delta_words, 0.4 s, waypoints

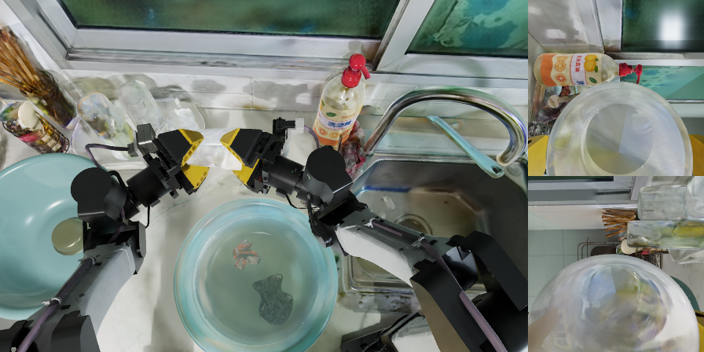R -55 547 266, -90 1 44, 1 100 -1, 75. L -109 547 266, 78 1 63, 0 -100 2, 86. Camera 754, 1 93 37, 100 -1 0

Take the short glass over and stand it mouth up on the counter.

R right 7 down 12 away 17 tipnear 1 cw 3 tipright 10 close 41 L left 47 down 4 near 4 ccw 8 tipleft 6 close 1
